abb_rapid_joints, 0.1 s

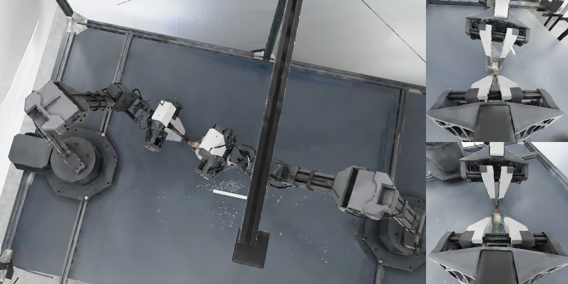R joints -10 35 3 85 -9 -80, 116 138 55, 25 77 -59, 95 -30 0, 22. L joints 57 6 59 92 -53 -35, 127 186 52, -25 -81 -53, -97 23 10, 5. Camera -135 39 1444, 19 4 -98, 21 -98 0
T_ROB_R: MoveAbsJ [-9.7,34.7,2.6,84.9,-9.4,-79.6], vmax, fine, tool0;
T_ROB_R: g_MoveTo 22.3;
T_ROB_L: MoveAbsJ [57.3,6.4,59.3,91.6,-52.9,-35.0], vmax, fine, tool0;
T_ROB_L: g_MoveTo 5.0;

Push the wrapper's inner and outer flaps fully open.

T_ROB_R: MoveAbsJ [-9.7,34.6,2.6,85.7,-9.4,-80.3], vmax, fine, tool0;
T_ROB_R: g_MoveTo 17.6;
T_ROB_L: g_MoveTo 0.0;
